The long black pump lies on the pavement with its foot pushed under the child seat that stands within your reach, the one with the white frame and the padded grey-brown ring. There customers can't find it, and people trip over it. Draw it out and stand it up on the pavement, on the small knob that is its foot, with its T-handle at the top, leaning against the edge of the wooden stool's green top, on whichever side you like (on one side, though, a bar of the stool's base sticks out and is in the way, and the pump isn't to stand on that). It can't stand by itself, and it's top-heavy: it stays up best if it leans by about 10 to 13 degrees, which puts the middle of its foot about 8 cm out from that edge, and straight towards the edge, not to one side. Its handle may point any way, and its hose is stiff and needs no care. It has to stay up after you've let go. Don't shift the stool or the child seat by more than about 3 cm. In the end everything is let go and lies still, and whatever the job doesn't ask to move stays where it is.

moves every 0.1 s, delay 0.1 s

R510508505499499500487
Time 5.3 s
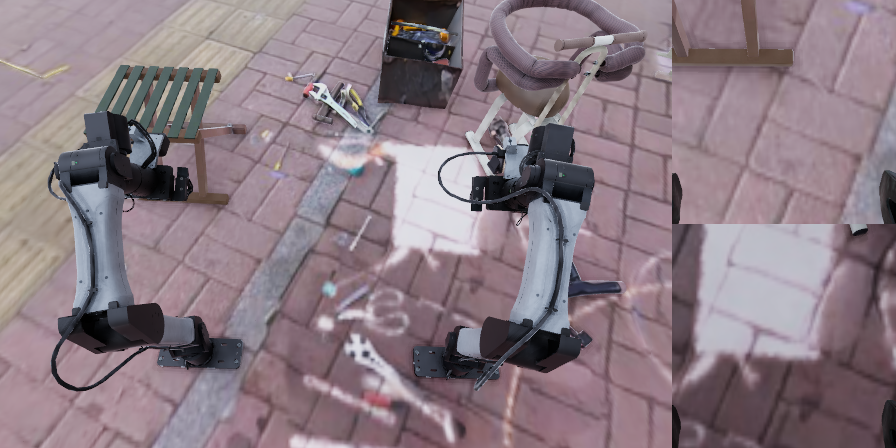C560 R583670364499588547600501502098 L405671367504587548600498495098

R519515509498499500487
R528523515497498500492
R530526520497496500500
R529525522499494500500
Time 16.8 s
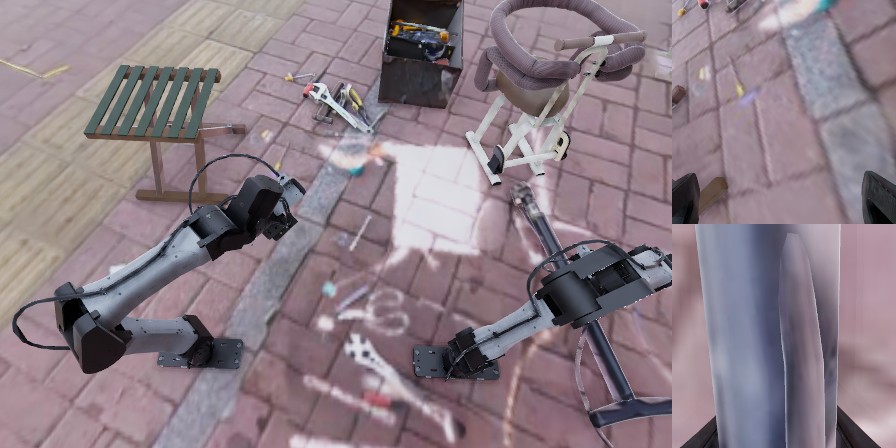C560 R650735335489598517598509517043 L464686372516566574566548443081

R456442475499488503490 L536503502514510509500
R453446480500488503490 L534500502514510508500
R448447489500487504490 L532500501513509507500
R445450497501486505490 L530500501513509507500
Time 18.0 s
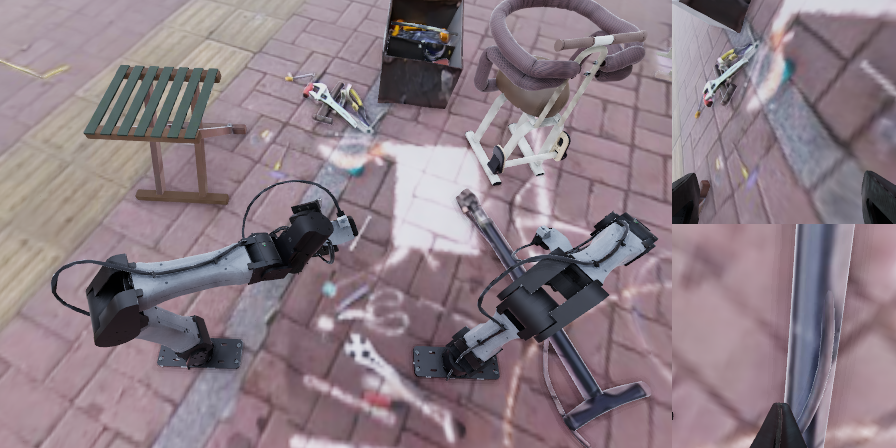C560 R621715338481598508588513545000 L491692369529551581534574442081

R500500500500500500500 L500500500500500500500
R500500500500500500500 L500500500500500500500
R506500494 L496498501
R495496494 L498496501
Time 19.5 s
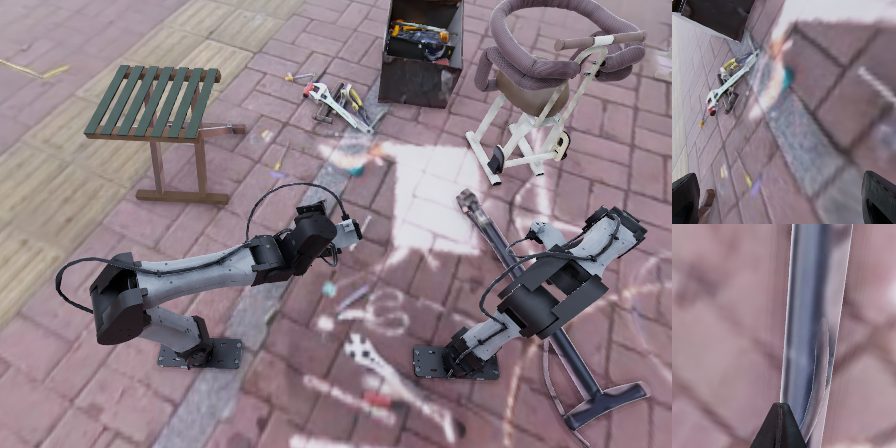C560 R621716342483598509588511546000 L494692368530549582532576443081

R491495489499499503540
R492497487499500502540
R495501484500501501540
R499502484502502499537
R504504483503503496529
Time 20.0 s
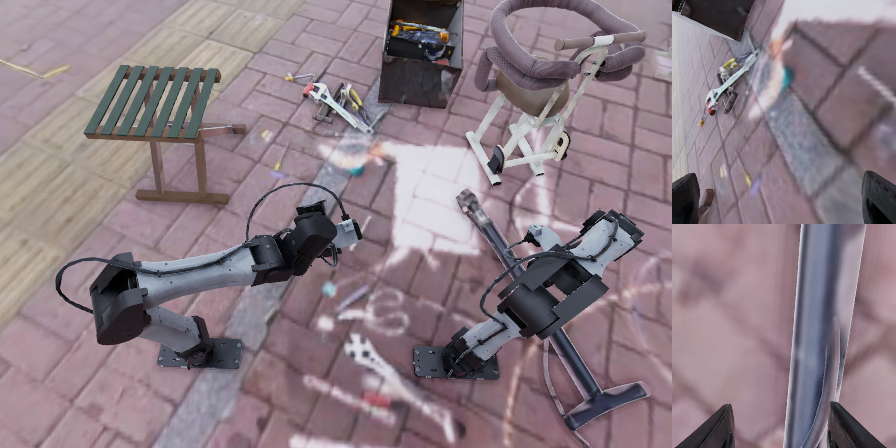C560 R620719340481598508588514545054 L494692368530549582532576443081

R506505483504503494512
R507509484505503494500
R508512485505503493500
R507517491504502494500
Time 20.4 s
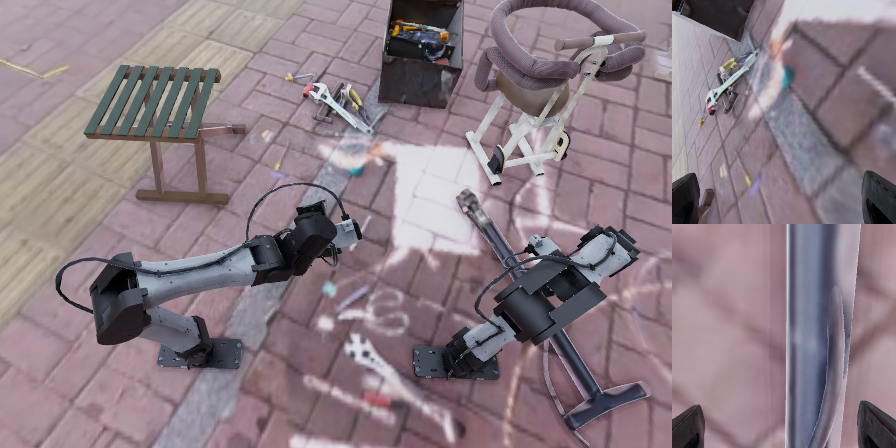C560 R621725336485598511591510539074 L494692368530549582532576443081

R504519496504500495500
R503511499503499496500
R502510501503499497500
R501509502502499498500
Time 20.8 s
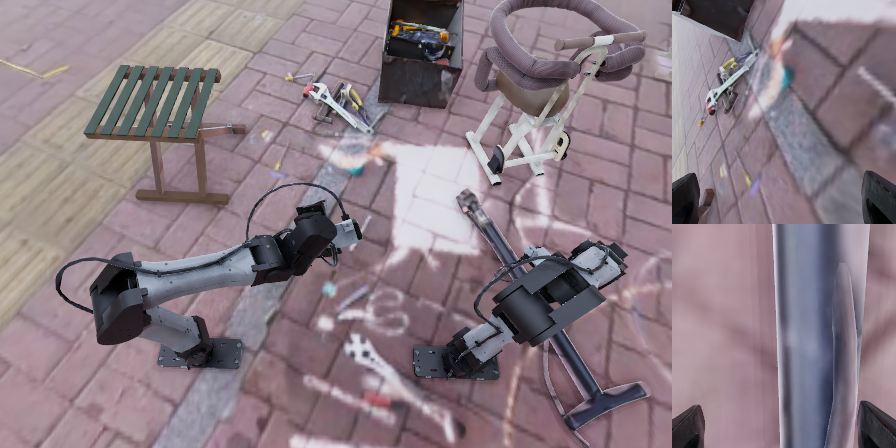C560 R622732334489599513592505538074 L494692368530549582532576443081

R498511500
R497508499
R497506499
R496505499
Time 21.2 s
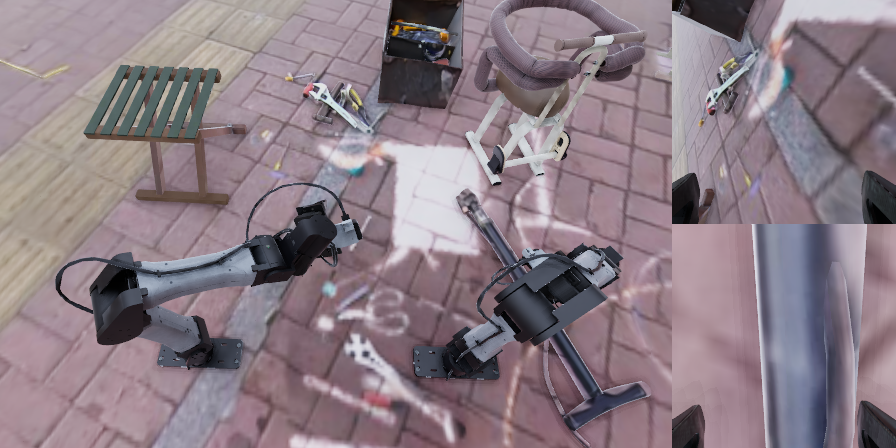C560 R623736335491599515593503537074 L494692368530549582532576443081

R495505499
R494505498
R494504498
R494505498
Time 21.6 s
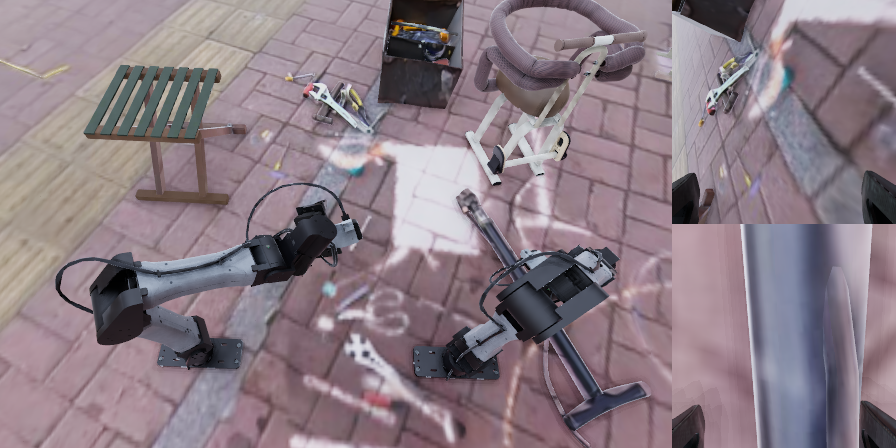C560 R623739336492599515593502537074 L494692368530549582532576443081

R494503498
R494501498499498502460
R495498497500499502460
R492497496499499503460
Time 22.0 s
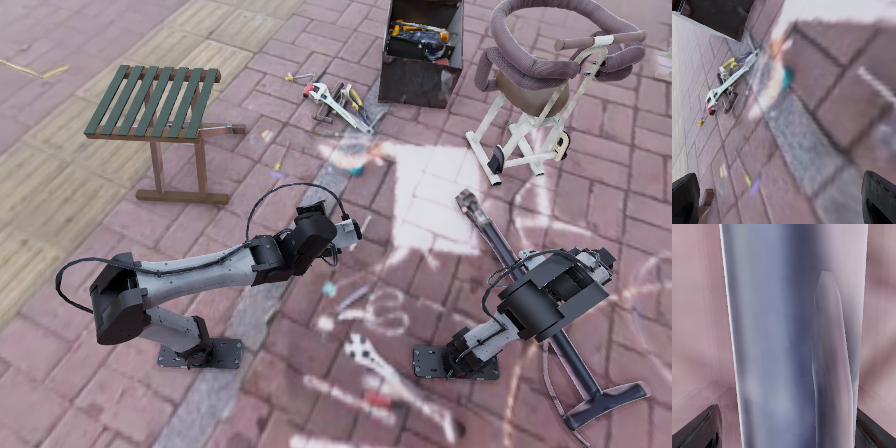C560 R625741337495599516593499537043 L494692368530549582532576443081

R487497493498498505460
R487497493498498505460
R487497493498499505460
R487497493498499505490
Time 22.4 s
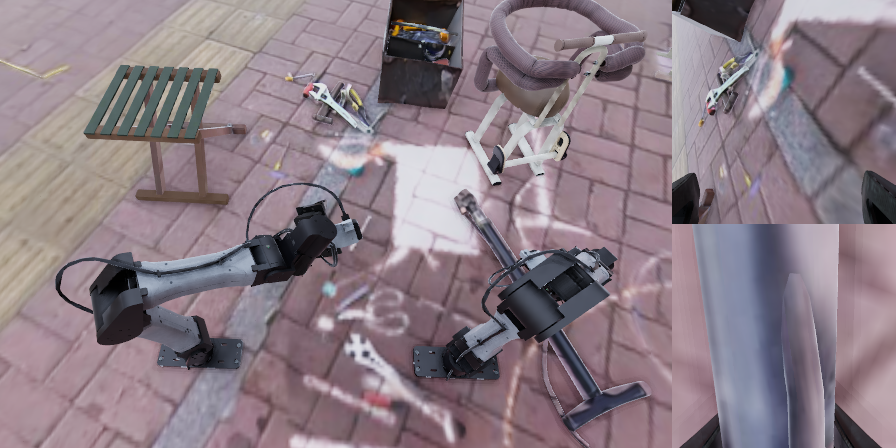C560 R625741337495599516593499537043 L494692368530549582532576443081

R487497493498499505490
R487497493498499505490
R487497493498499505490
R487497493498498505490
R487497493498499505490
R487497493498499505490
R487497493498499505490
R487497494498499505490
R487497493498499505490
R487497493498499505490
R487497494498499505490
R487497494498499505490
R488489493498498505490
R488482492498498504490 L499500500
R490468493499498504490 L505502498502502501500
R496455496 L512505496503503502500
R498447504502497498490 L525509493507507504500
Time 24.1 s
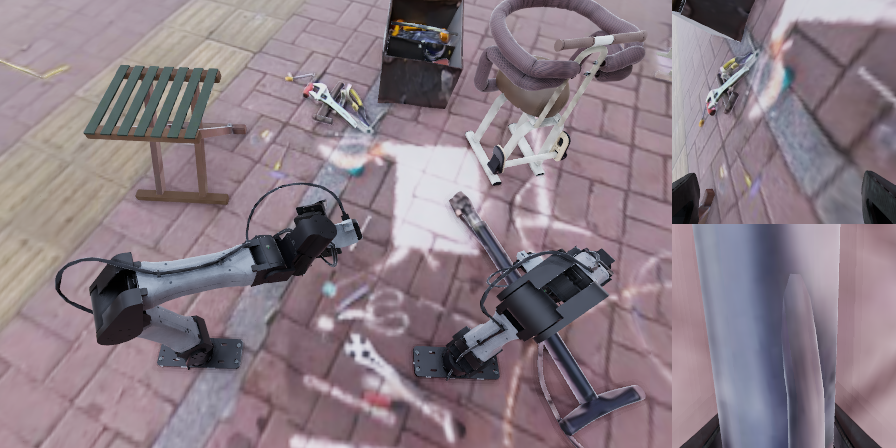C560 R620740334487599511592508538043 L494692368530549582532576443081

R502442514505496495490 L537514490510511507500
R506453516506496493490 L530517493508509507500
R493461519505494496490 L523518496507507507500
R482468521503493498490 L516515499506505506500
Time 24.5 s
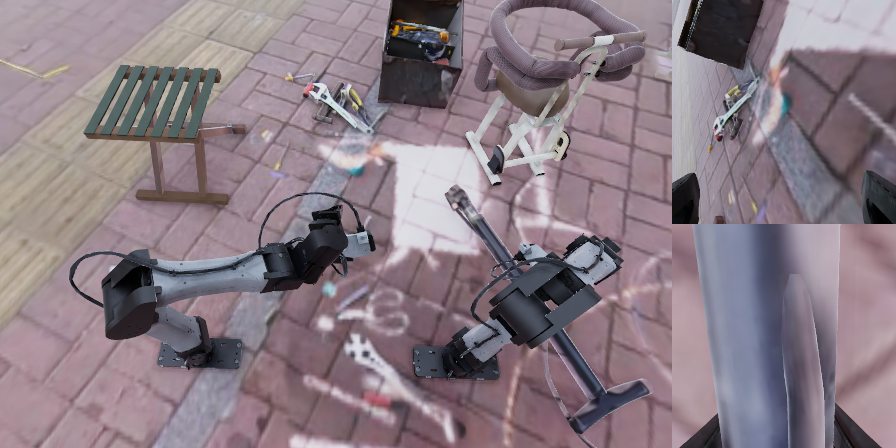C560 R618730335486598510591509541043 L503692365536544582524581446081

R472467526503491499490 L517515498506506506500
R481467524504493498490 L514517497504505506500
R483466525505494497490 L513518496504505506500
R481467527505495498490 L513518496504504505500
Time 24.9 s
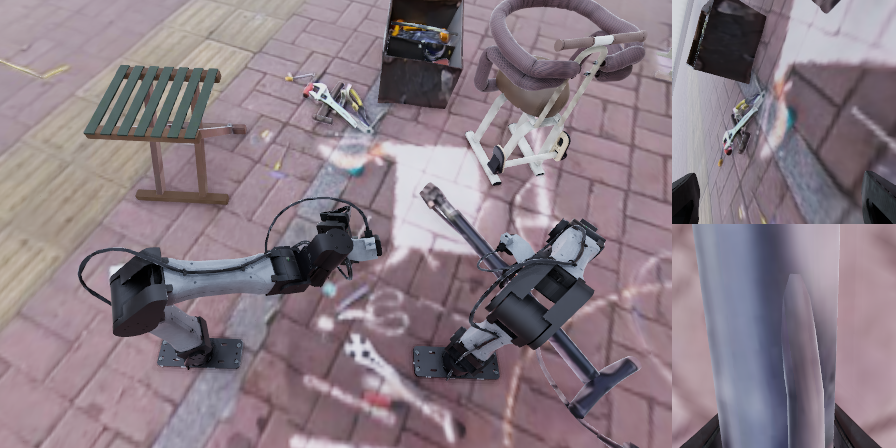C560 R607727340481598504584514552043 L508692365539540583520584450081

R475467529505494499490 L514520496504505506500
R479470525505495499490 L511520497503504506500
R477470524505495500490 L510520497503504506500
R475470525505496501490 L511519497503504506500
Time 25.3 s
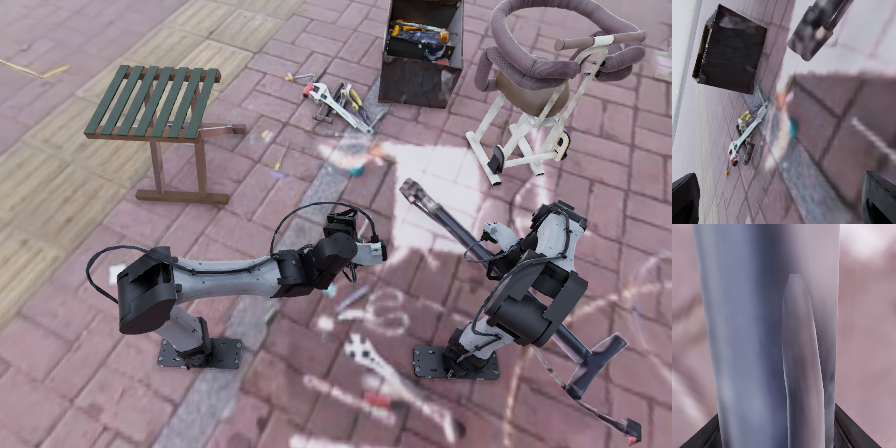C560 R599724346479598501578516560043 L511693364542538583517586452081

R470469528504495501490 L514520496503505506500
R476472525505495502490 L511520496502504506500
R474474525505495503490 L512519496503504506500
R471475525504495504490 L514517496503505505500
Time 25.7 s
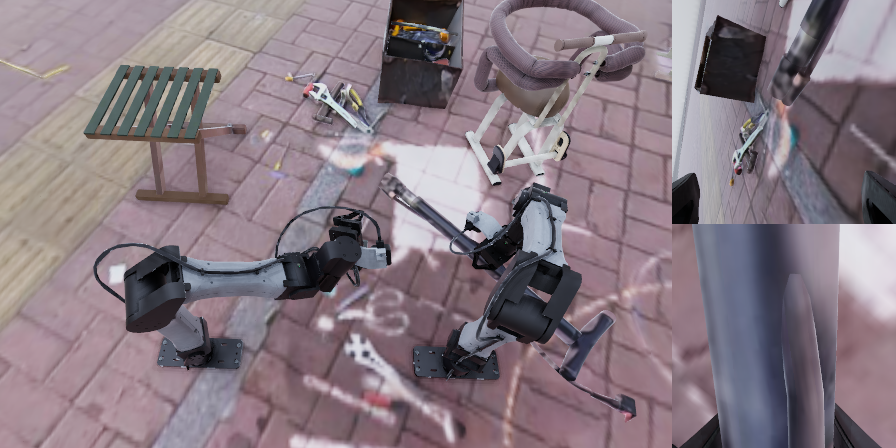C560 R588719352478597499572517568043 L515694363543536582512588455081

R466474527503495503490 L516517495504505506500
R471475524504495503490 L513516496503505505500
R470474524504496504490 L515514496504505505500
R468474523504496504490 L516512496504505504500
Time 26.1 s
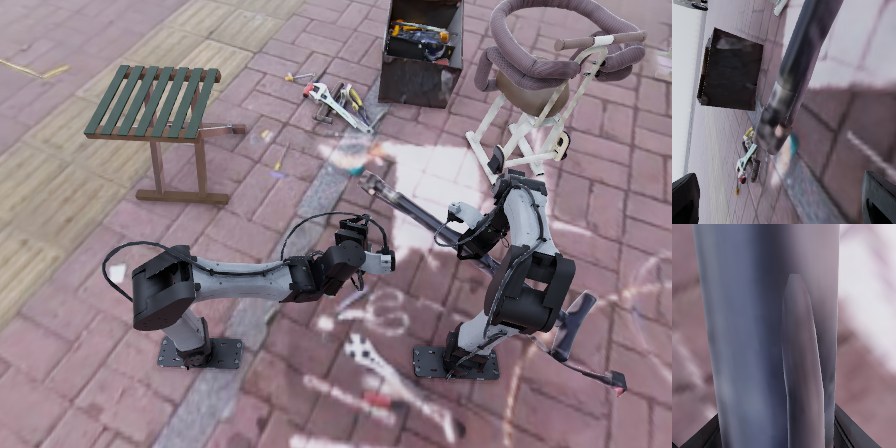C560 R579717357477597495565519573043 L518696362545536582507590457081

R464473525503495504490 L519514496504506504500
R469475522504496504490 L517513496503505504500
R468474522505495505490 L518510496504506503500
R465473522504496505490 L520508496504506503500
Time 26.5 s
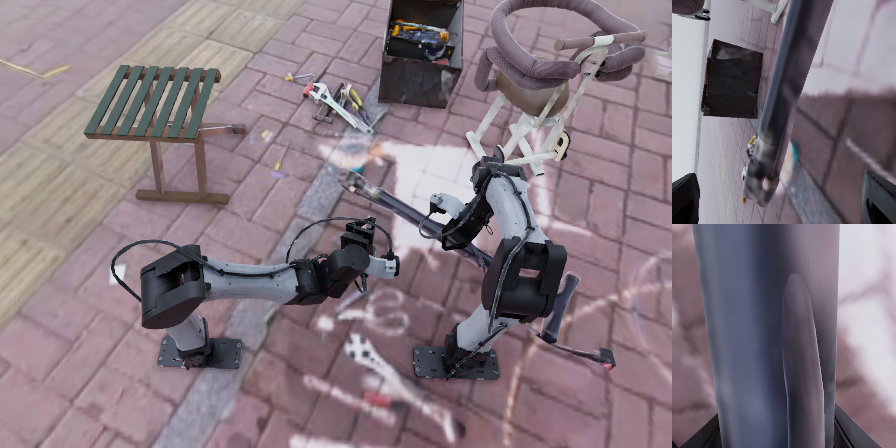C560 R569715362476597492559521578043 L521698362547535581503591460081

R460471524504494505490 L523510495505507503500
R466474521505495505490 L520511495504507503500
R465474518505495506490 L520512494504507504500
R463474516504495506490 L521511494504508504500
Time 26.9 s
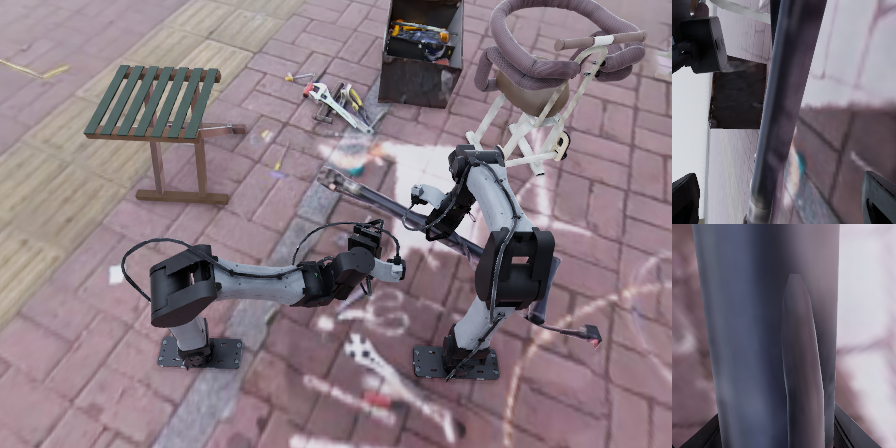C560 R559712367476596490551522583043 L525699361549532581499593463081

R457473519504495506490 L525512493505508504500
R463474517505496506490 L521512494504507504500
R461475514506495507490 L522513493504508504500
R459475511506495508490 L523512493505508504500
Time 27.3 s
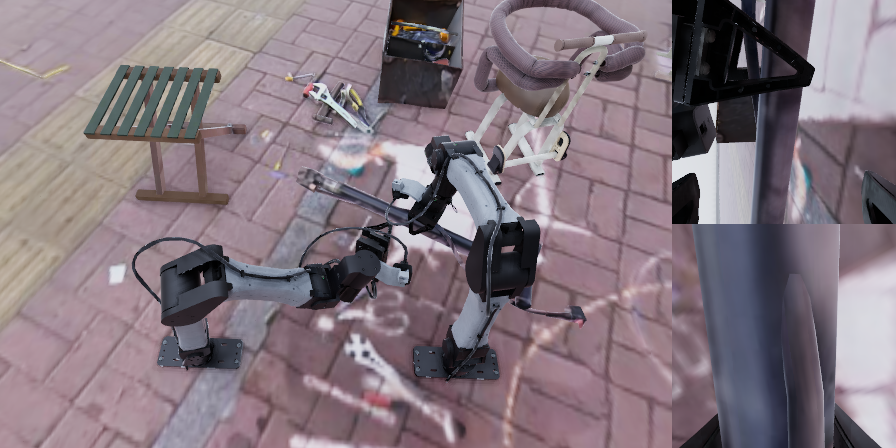C560 R548711370476596487544523587043 L530700360552531580494594467081

R454474512506494508490 L526513492506509504500
R460475512506495508490 L522513493504508504500
R459476510507495509490 L522514493504509504500
R461476508507496509490 L522512493505508504500
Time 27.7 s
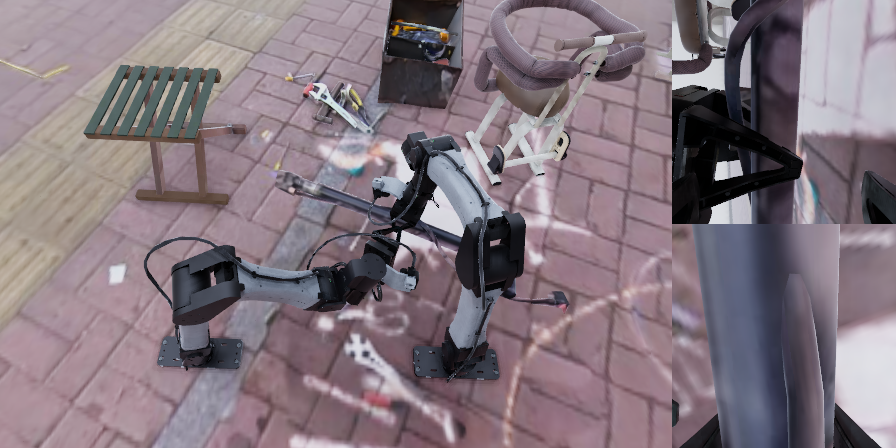C560 R537710371476596486536523591043 L535701358555529578489595472081

R462477508507497509490 L523512493505508504500
R462477509508496510490 L522514492504508504500
R466477510508497510490 L519513493504508504500
R469477509508498510490 L516512496503506503500
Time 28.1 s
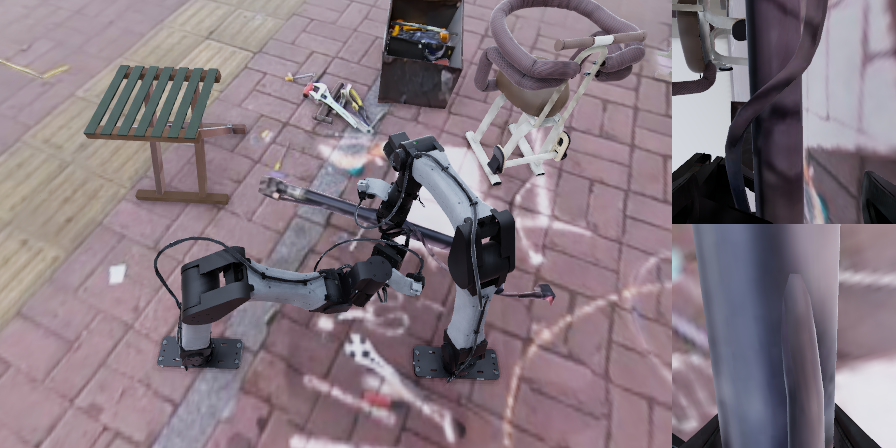C560 R528710370476596485530522593043 L540702357559527576485596477081

R475476511508500510490 L513511496502505502500
R477476512508500510490 L512512495502505502500
R479476513508500510490 L512513495502505502500
R478476512508500510490 L512514495502505503500
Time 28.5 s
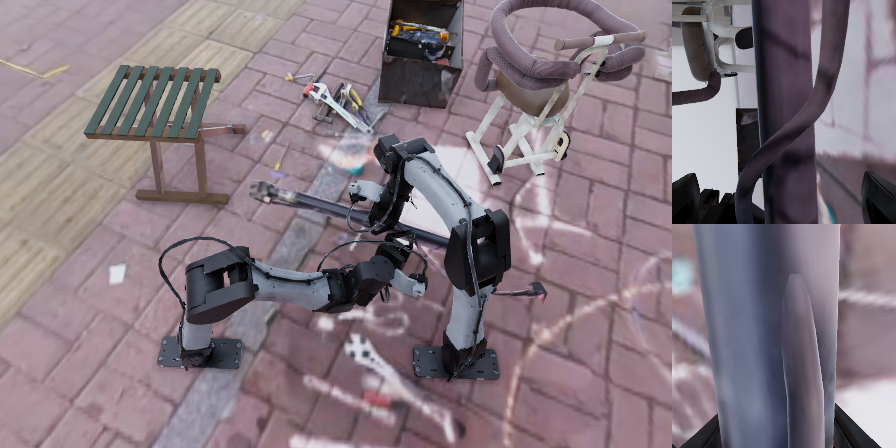C560 R524710369475596485528522594043 L542702357560526575484597480081

R478476512508499510490 L512514494501505503500
R477476512508499511490 L511513494501505502500
R477476512508499511490 L511513494501504502500
R479475512508500511490 L510514495501504502500
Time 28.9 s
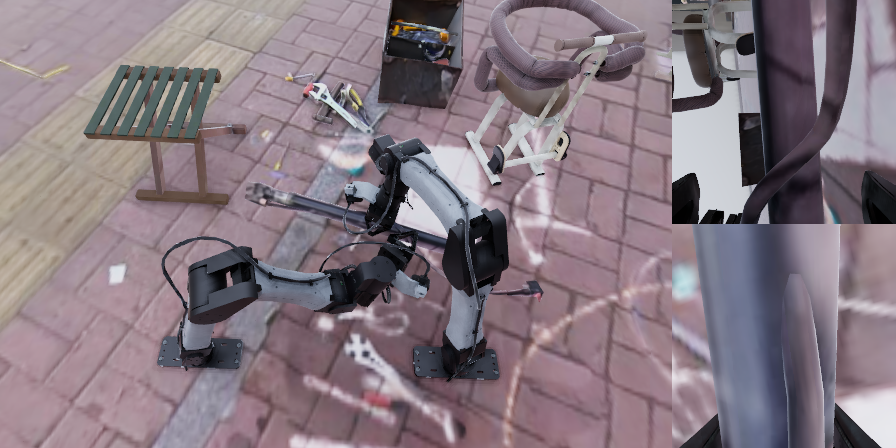C560 R522711369475596485526522594043 L544702357561526575482597481081

R481475512508500511490 L509515495500504502500
R483475513508501510490 L507514496500503502500
R484475513507501510490 L507513496500503502500
R485475512507501510490 L506513496500503502500
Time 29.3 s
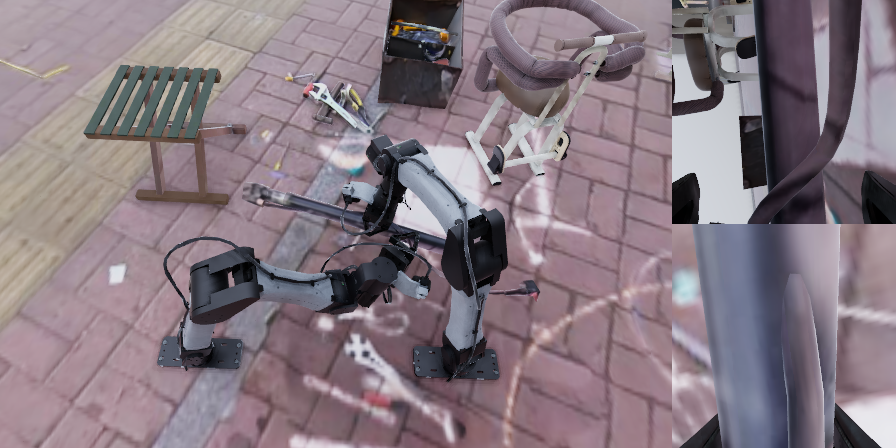C560 R520711369475596485525522594043 L545702356562526574482597482081

R485475512507500510490 L506514496500503502500
R485475512507500510490 L506514496500503502500
R485475512507500510490 L506514496500503502500
R485475512507500510490 L506514496500503502500
R485474512508500510490 L506514496500503501500
R486476511507500509490 L506514496500503501500
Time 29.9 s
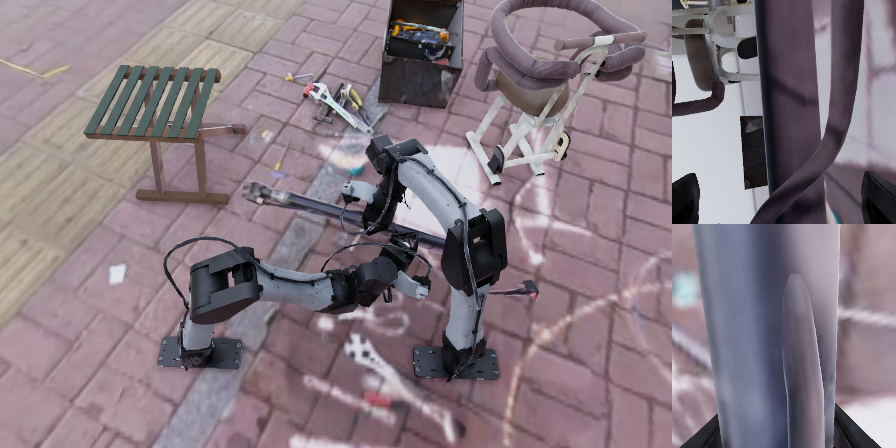C560 R519709370473595486525521595043 L545702356562525574481597483081

R489482508505500507490 L505513496
R493486505504500505490 L504510497
R495487505504501504490 L503509497
R495488504504501504490 L502509497
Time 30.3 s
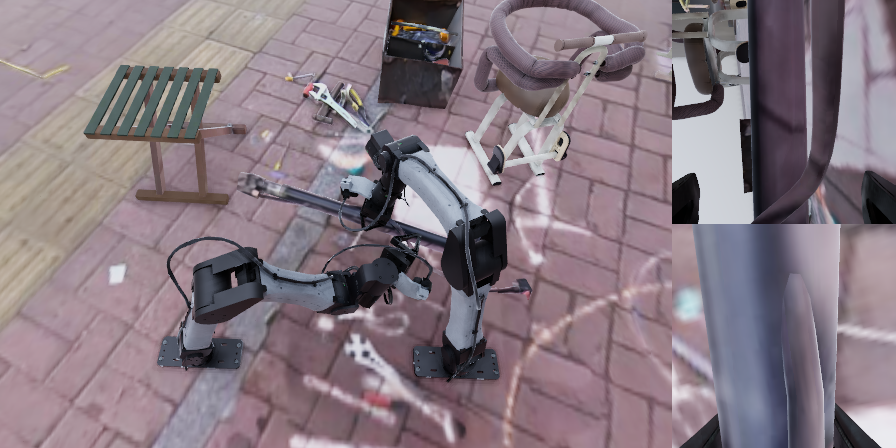C560 R518708371470595488524520595043 L546703356563525574481597483081

R495488504504500504490 L502508498
R495488504504500504490 L501508498
R495488504504500504490 L501508498
R495488504504500504490 L501508498
R495488504504500504490 L501508498
R495488504504500504490 L501509498
R495488504504500504490 L501508499
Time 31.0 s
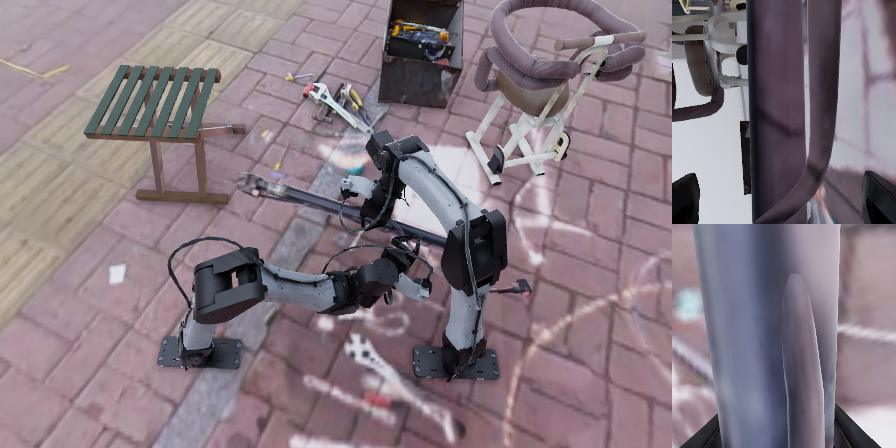C560 R518708371470595488525520595043 L546704356563525573481597483081

R495488504504500504490 L500507499
R496489504504500504490 L500505499
R497492503503500503490 L499504500
R499493502502500502490 L499504500
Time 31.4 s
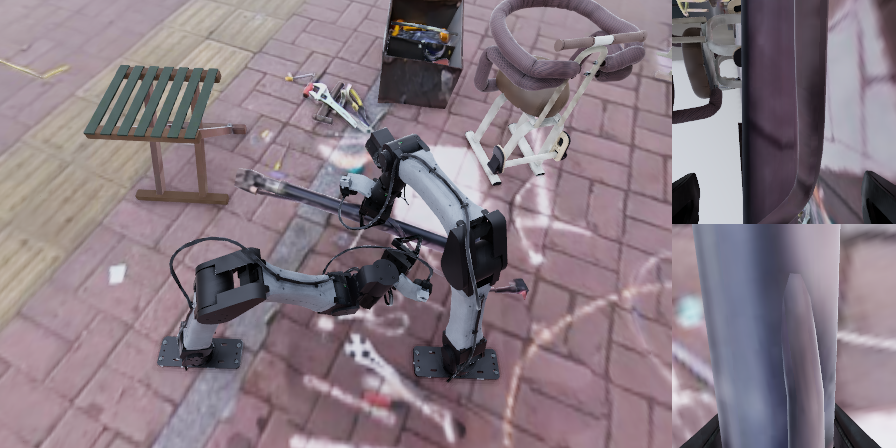C560 R517706372468594489524519595043 L547705356564525573481597483081

R500493501 L499504499
R500493501 L499504500
R501494500 L499504500
R501495500 L499504500
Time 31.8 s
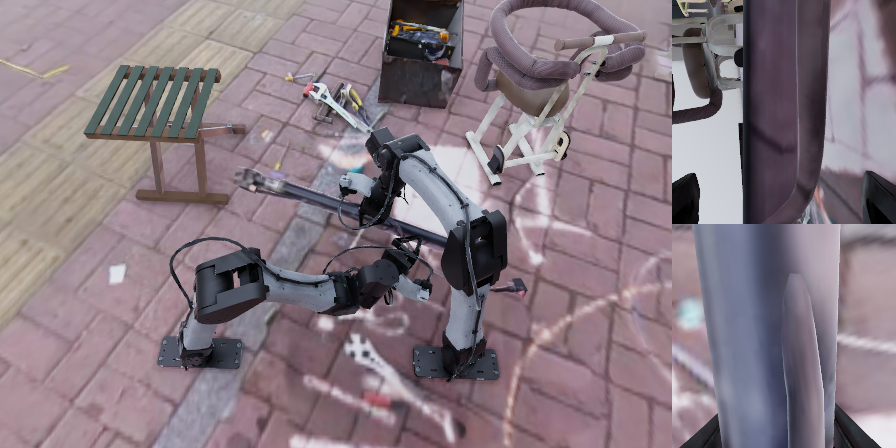C560 R516706372467594489524519595043 L547705355564525573481597483081

R501495500 L499504500
R501495500 L499504500
R501495500 L499504500
R501495500 L499504500
R501495500 L499504500
R501495500 L499503500
R501495500 L499503500
R501495500 L499502500
R501495500 L499502500
R501495500
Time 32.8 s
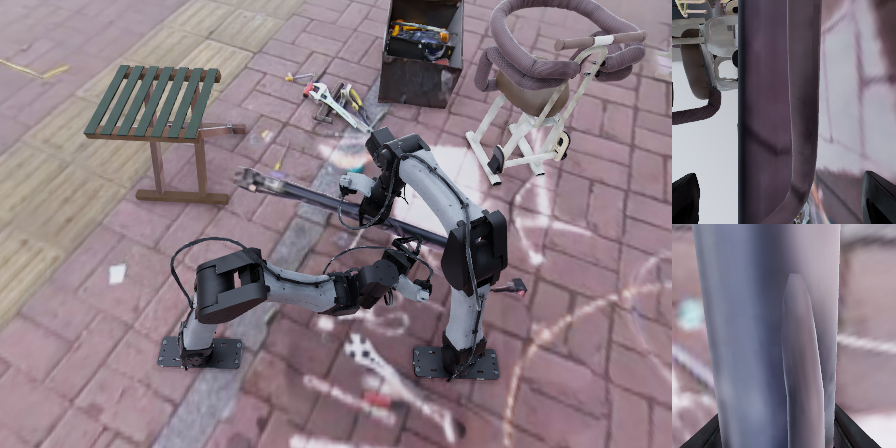C560 R516706372467594490524519595043 L547705355564526573481597483081

R501497500
hold
hold
hold
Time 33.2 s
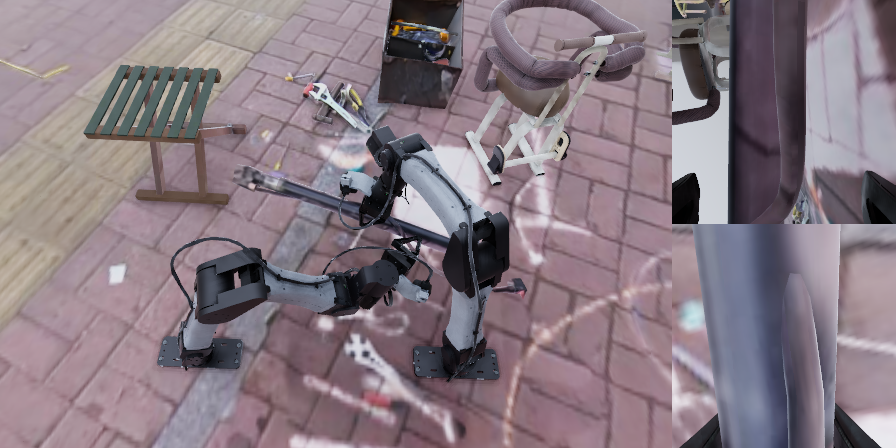C560 R516704372466594491524518595043 L547706355564526573480596483081

hold
L499495506499499502500
L499491512498499504500
L501491519498499504500
L503487523498498502500
L502487524
L502492518
